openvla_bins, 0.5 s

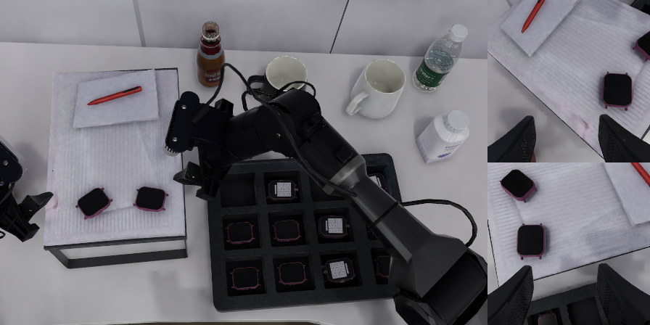R -83 -5 768, -61 21 76, 18 -90 39, 54. L -304 32 743, 27 -16 95, 73 68 -9, 52. Camera 933, 6 -41 -91

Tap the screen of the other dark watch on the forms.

done
